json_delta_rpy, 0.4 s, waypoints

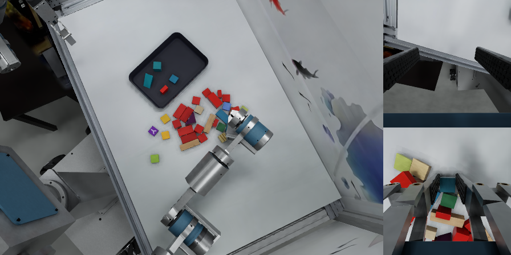R 608 -253 18, 13 -2 -99, -85 -52 -10, 29. L 412 390 159, -1 -1 -100, -5 -100 1, 92. Camera 379 -265 1096, 11 12 -99, 70 -71 0

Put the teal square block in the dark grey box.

{"right": {"position": {"x": -0.6, "y": 0.3, "z": 9.6}, "rotation": {"roll": 0.0, "pitch": -0.1, "yaw": 0.0}, "grip": 0.00}, "left": {"position": {"x": 1.9, "y": -0.1, "z": 1.7}}}
